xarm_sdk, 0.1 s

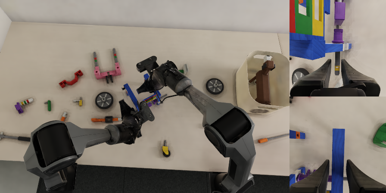R 362 -15 90, 23 15 -96, 54 -84 0, 27. L 251 67 40, 54 6 -84, -72 -48 -50, 17. Camera -3 0 878, 37 2 -93, 6 -100 0
right.set_servo_cartesian([362.3, -15.0, 89.6, -179.8, -16.0, 32.8])
right.set_gripper_position(244)
left.set_servo_cartesian([250.9, 67.4, 39.8, -149.5, -12.3, -63.6])
left.set_gripper_position(150)

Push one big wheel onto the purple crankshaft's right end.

right.set_servo_cartesian([356.0, -23.1, 108.3, -179.7, -15.2, 32.7])
right.set_gripper_position(234)
left.set_servo_cartesian([250.9, 67.4, 39.8, -149.5, -12.4, -63.6])
left.set_gripper_position(148)
